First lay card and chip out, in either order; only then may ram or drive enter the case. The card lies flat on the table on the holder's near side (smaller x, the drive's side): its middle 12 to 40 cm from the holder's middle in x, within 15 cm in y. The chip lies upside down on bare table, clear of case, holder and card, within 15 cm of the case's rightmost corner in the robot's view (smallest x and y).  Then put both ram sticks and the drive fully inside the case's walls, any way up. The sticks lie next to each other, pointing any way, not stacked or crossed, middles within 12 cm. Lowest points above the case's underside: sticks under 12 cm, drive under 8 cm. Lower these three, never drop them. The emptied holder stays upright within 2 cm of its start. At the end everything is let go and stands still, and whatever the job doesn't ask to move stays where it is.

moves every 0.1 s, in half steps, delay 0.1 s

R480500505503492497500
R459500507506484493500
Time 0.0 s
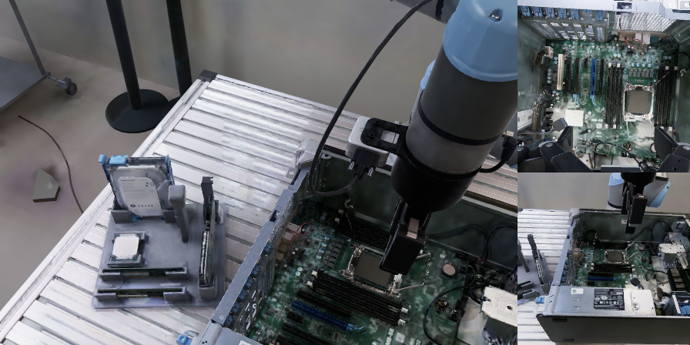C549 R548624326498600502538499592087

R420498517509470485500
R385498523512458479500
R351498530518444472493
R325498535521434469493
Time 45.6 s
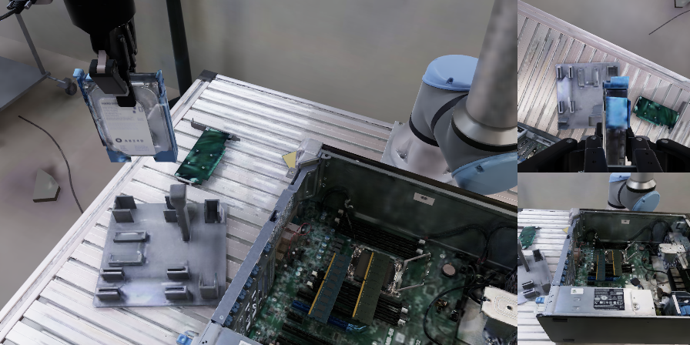C549 R468597365502600505505495600025

R647470350519524498490
R652484345519526498490
R655494344521526497490
R657498343521526497490
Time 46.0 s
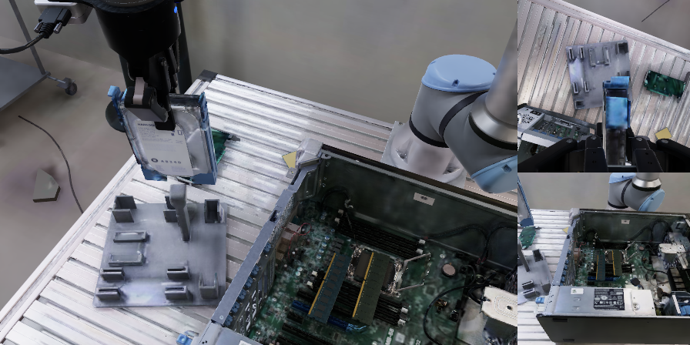C549 R485595347504599512515487598025

R657500343520526495490
R655500344521526497490
R653508343520526495490
R653516343521528497490
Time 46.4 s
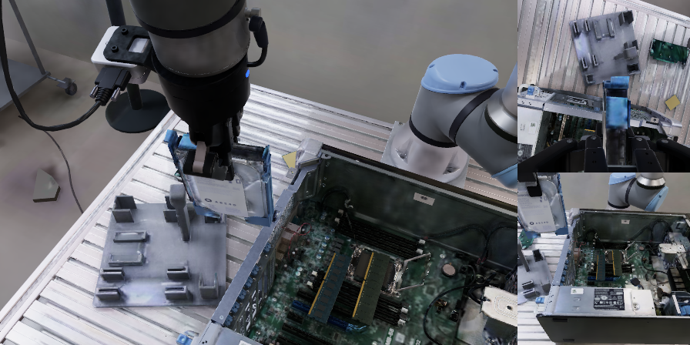C549 R504595328508598520526479594025

R633556356519526498490
R614594369519526498490
R578640401516522497490
R547674428514520498490
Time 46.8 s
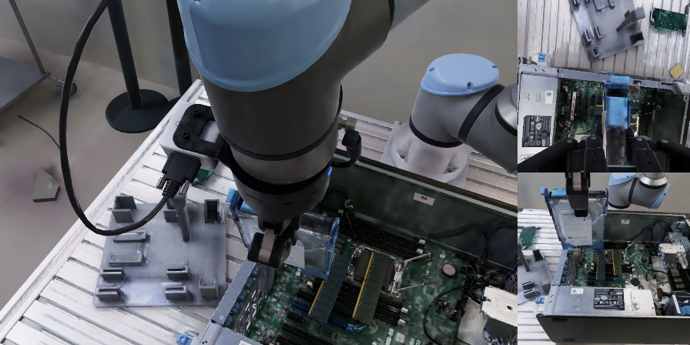C549 R517605312512596526535471589025

R522686453512516497490
R506688471508512499490
R501668482506508499490
R500646489504506498490
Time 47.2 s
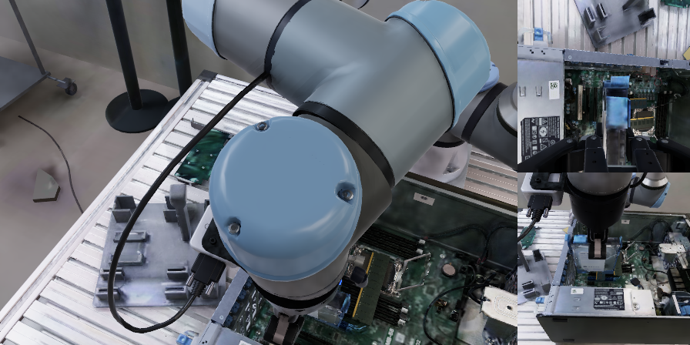C549 R519625308514595529540467586025

R499614494
R501588497
R501558497
R502536499
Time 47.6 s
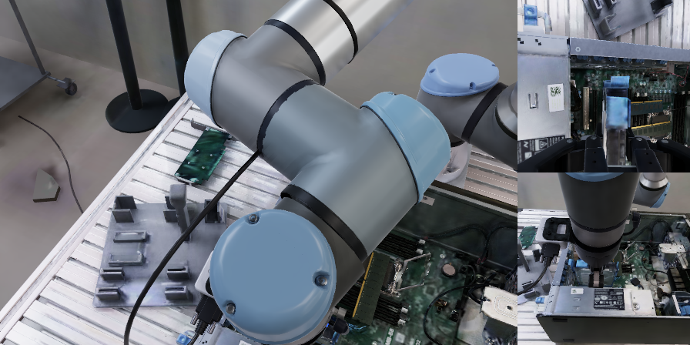C549 R519638307515594530541466585025

R502518499
R502508499
hold
hold
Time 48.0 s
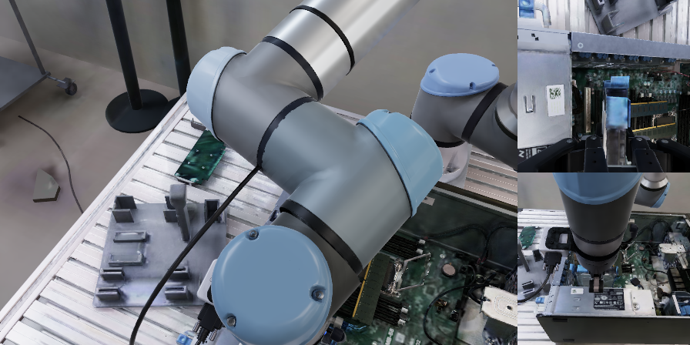C549 R519640307515594530541466585025

hold
R501502497
R502504499
R500506500
R500508500
R500508500
R500508500
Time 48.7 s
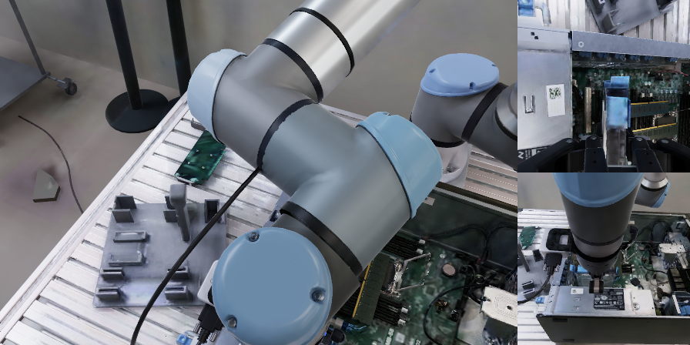C549 R519641307515594530541466585025

R500506500
R500506500
R500500500
hold
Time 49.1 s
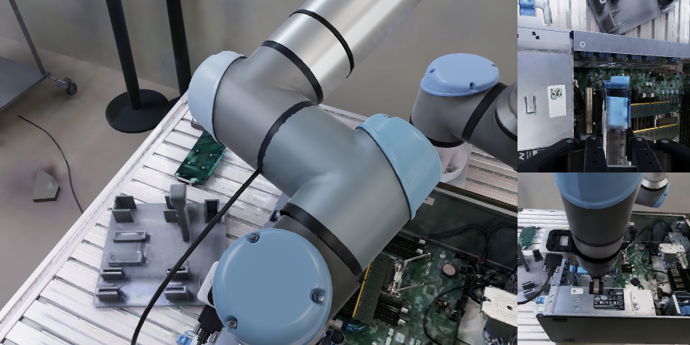C549 R519641307515594530541467585025

R500498500
R500496500
R501494497
R501494497
R499494498500500500514
R499496498498500501511
R499496498498500501511
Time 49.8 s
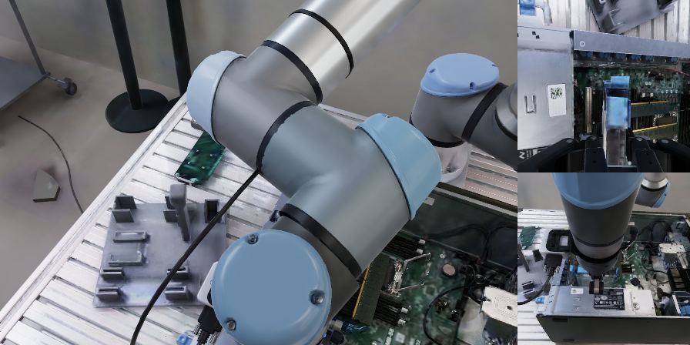C549 R519641307515594530541466585025

R499498498498500501511
R498490496500500500509
R498482495
R496470491
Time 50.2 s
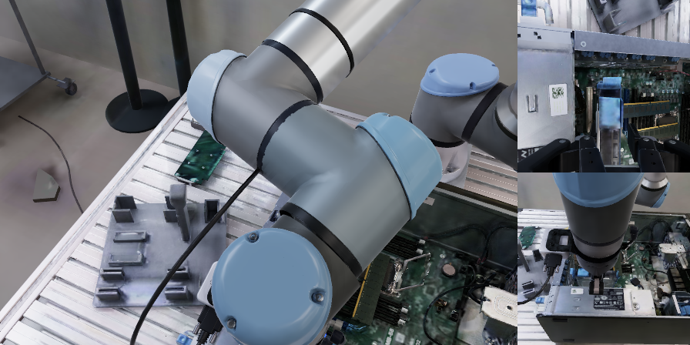C549 R519640306515594530541467585036

R492462488
R494452487498500501500
R493444485
R498418496488500508513
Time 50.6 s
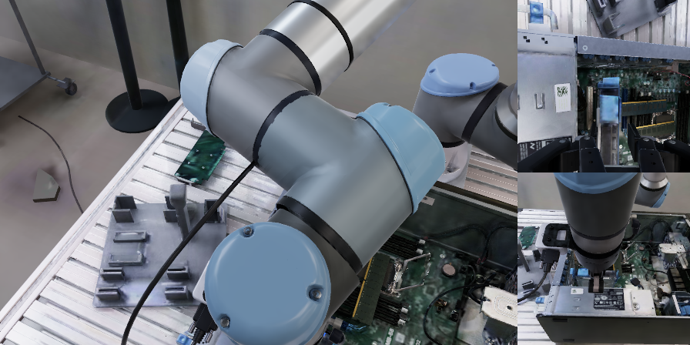C549 R518636305515594530541466585036

R503394507477500513513
R507384515472500515521
R508384523468500517521
R509406520474500514515
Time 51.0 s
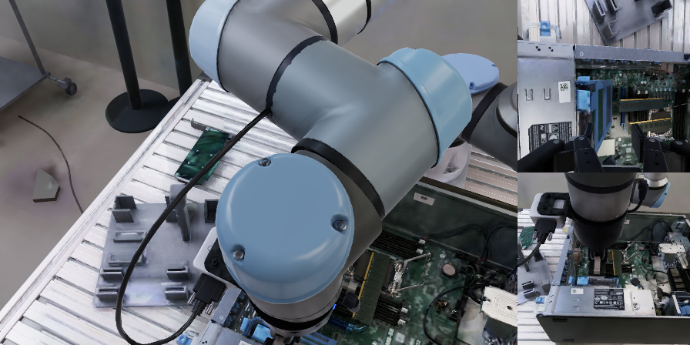C549 R519622306510598520543478588051

R507426516479498512511
R505452511485498507506
R503470507491498504500
R502484505
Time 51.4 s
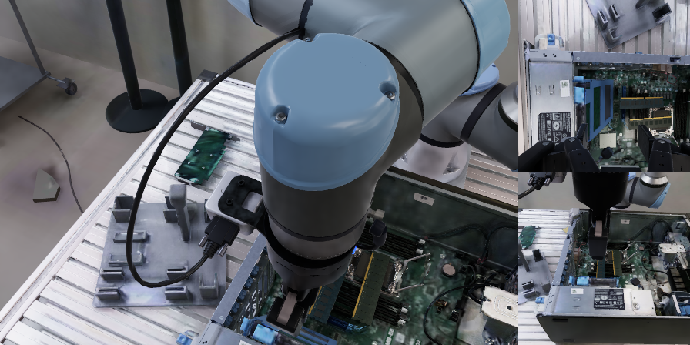C549 R519616307506599513543485589059

R502490504
R499494503
hold
hold
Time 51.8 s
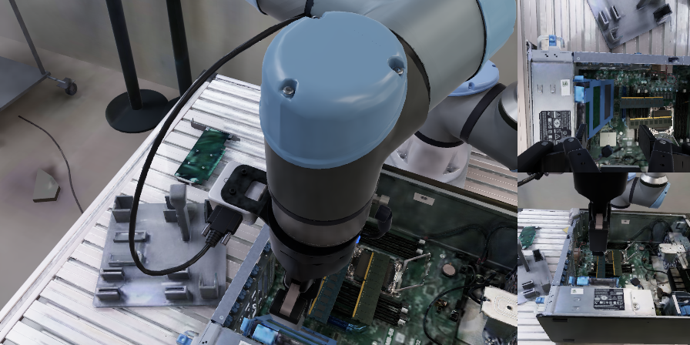C549 R519615308506599512543486589060

hold
hold
hold
hold
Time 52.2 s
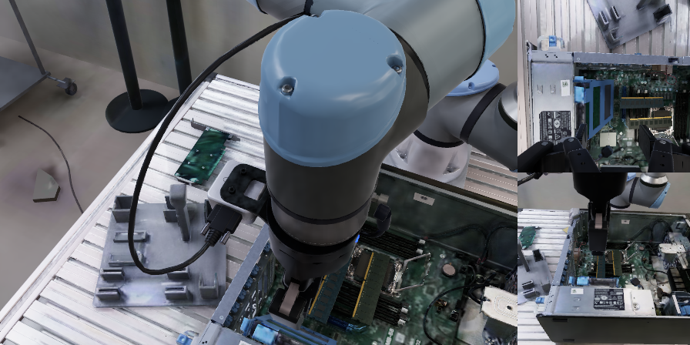C549 R519615308506599512543487589060

hold
hold
hold
hold
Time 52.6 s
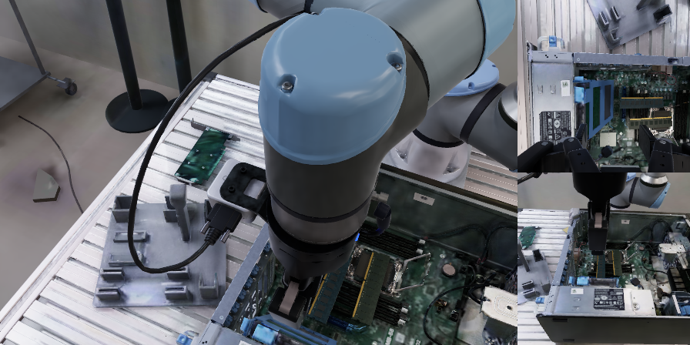C549 R519615308506599512543487589060

hold
hold
hold
hold
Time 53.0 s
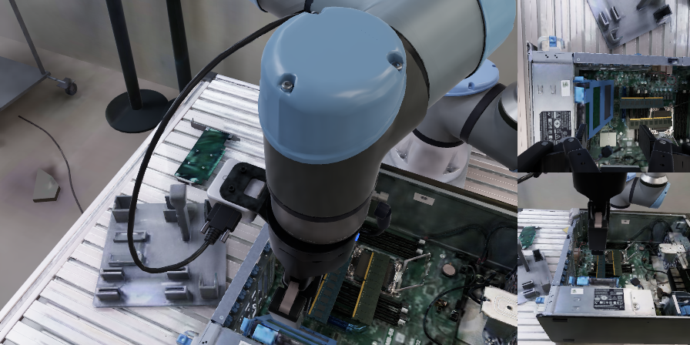C549 R519615308506599512543487589060

done
